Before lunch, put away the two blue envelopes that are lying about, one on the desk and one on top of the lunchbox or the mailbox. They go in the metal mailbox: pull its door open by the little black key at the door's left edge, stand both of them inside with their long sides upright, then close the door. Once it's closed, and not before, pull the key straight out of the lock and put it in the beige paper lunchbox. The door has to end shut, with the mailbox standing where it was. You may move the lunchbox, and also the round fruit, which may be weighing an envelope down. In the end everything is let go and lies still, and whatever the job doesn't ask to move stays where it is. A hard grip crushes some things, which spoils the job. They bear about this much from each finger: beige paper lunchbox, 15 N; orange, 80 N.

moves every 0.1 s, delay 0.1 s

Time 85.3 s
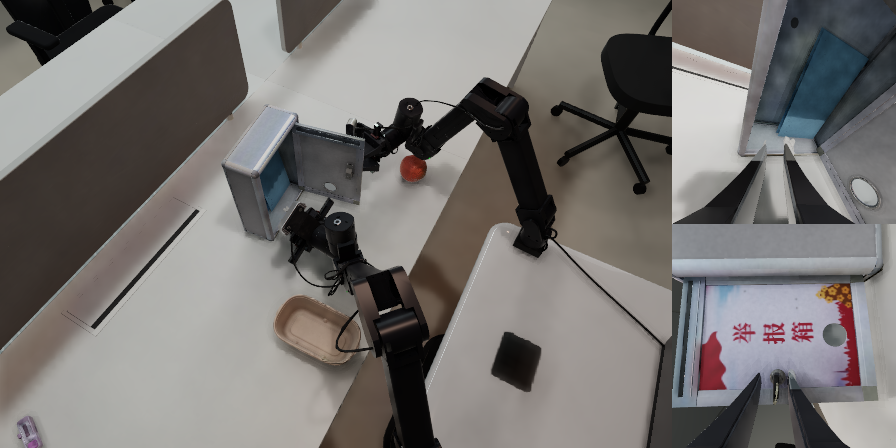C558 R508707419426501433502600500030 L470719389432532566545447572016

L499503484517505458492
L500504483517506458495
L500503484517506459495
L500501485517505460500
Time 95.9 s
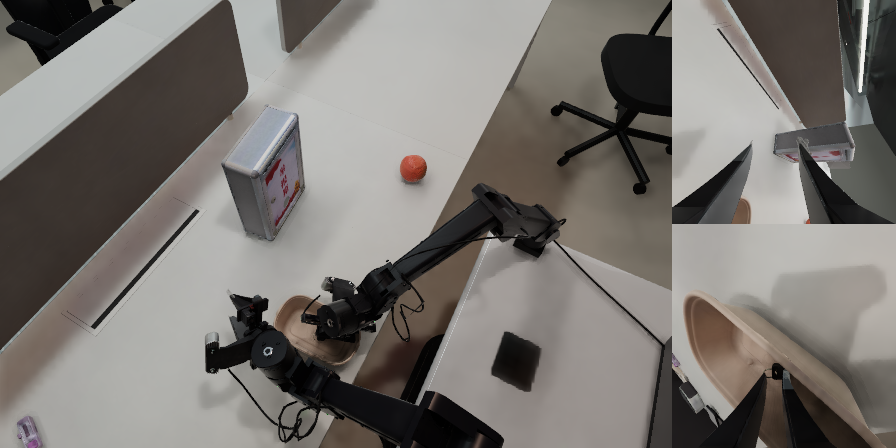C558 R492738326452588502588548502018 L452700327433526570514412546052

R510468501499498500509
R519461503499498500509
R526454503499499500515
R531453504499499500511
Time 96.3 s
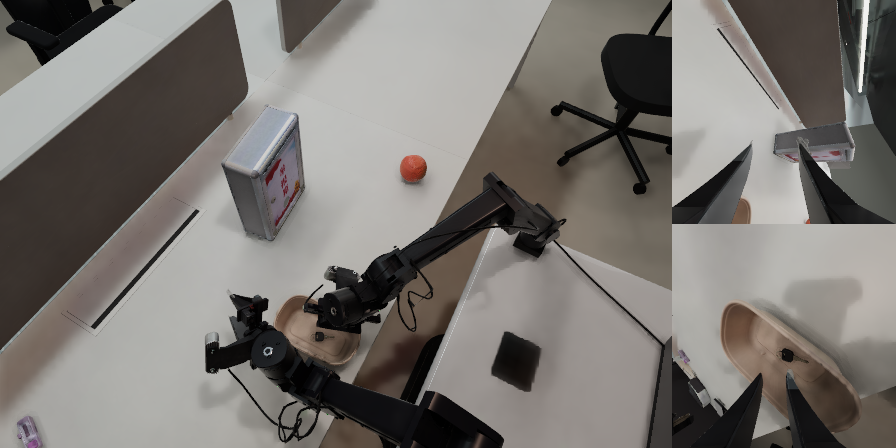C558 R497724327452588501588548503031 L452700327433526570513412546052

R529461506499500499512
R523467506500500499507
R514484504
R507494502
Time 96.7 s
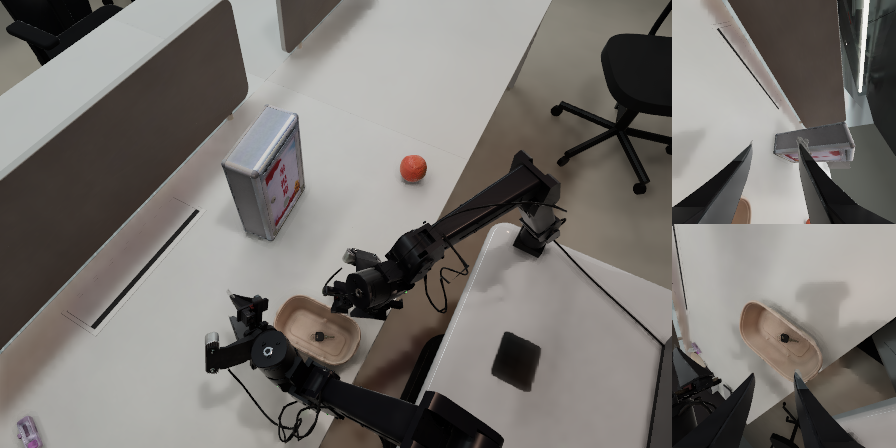C558 R505712329453588500588547503043 L452700327433526570513412546052

R502498501
R501498501
R501498501
R501498501
R500498500
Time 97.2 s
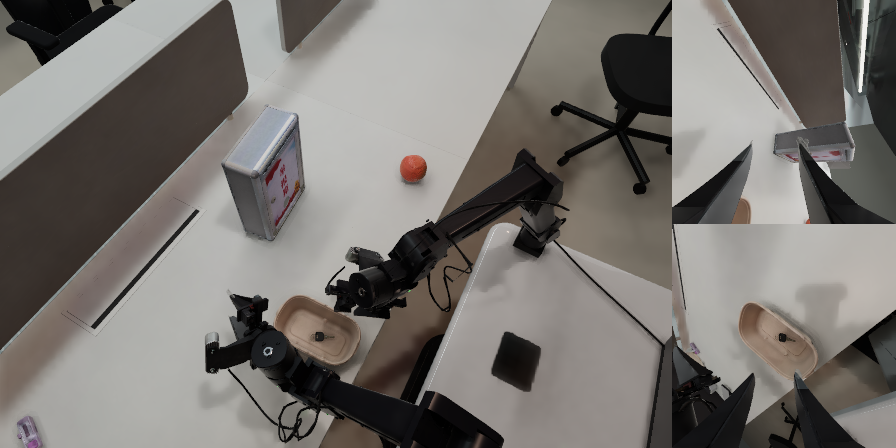C558 R506712329453588500588547503043 L452700327433526570513412546052

hold
hold
hold
hold
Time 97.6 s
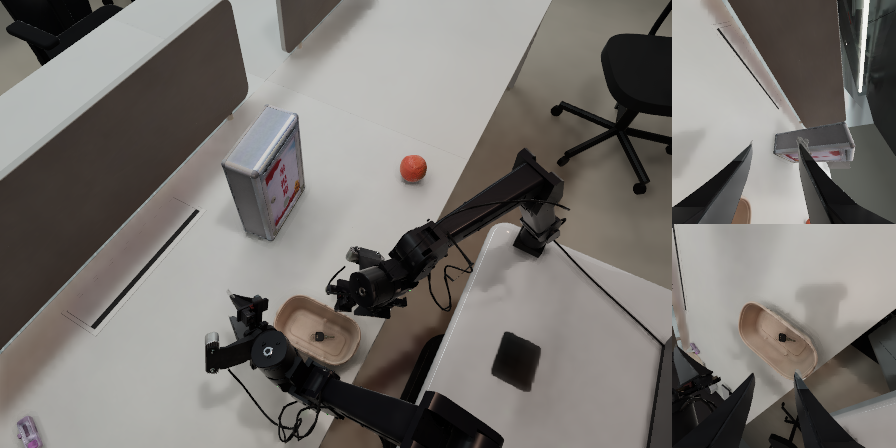C558 R506712329453588501588547503043 L452700327433526570513412546052

hold
hold
hold
hold
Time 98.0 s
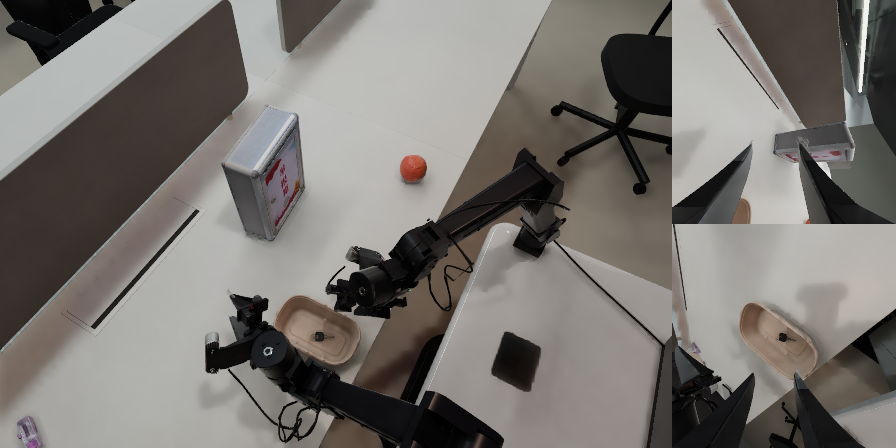C558 R506711329453588500588547503043 L452700327433526570513412546052

hold
hold
hold
hold
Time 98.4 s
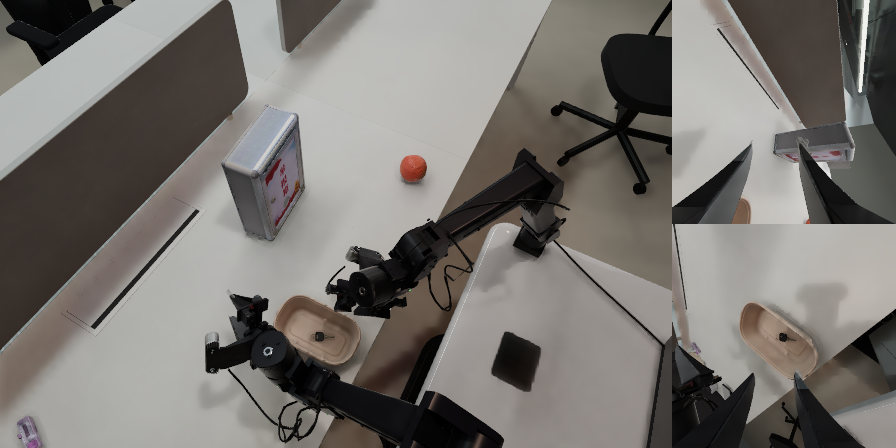C558 R506711329453588500588547503043 L452700327433526570513412546052

done
